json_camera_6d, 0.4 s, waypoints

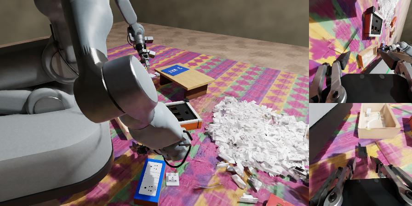R -58 201 908, -40 28 87, 83 -28 47, 45. L -43 -182 1262, 24 95 -21, 22 -26 -94, 85. Camera 663, 0 -86 -51
{"right": {"position": [-0.058, 0.201, 0.908], "rotation": [-0.381, -0.917, 0.123, 0.835, -0.283, 0.472], "gripper": 0.045}, "left": {"position": [-0.043, -0.182, 1.262], "rotation": [0.946, -0.179, 0.270, 0.218, -0.265, -0.939], "gripper": 0.085}}

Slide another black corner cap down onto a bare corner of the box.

{"right": {"position": [-0.063, 0.204, 0.919], "rotation": [-0.380, -0.917, 0.123, 0.835, -0.283, 0.473], "gripper": 0.041}, "left": {"position": [-0.043, -0.182, 1.262], "rotation": [0.946, -0.180, 0.270, 0.218, -0.265, -0.939], "gripper": 0.085}}
